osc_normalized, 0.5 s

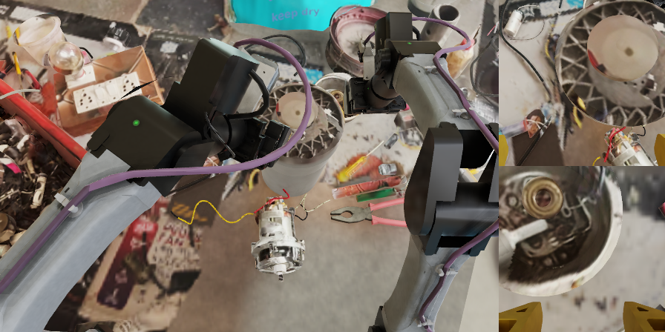R 469 -261 84, 32 0 -95, -1 -100 -1, 44. L 315 -13 282, 56 -35 -75, -54 -84 0, 84. Camera -5 -9 784, 44 -1 -90, -5 -100 -2

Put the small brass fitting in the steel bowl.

[-0.309, -0.132, -0.010, -0.005, 0.103, -0.014, -0.11, -0.132, 0.291, 0.069, -0.007, -0.001, -0.004, -0.81]
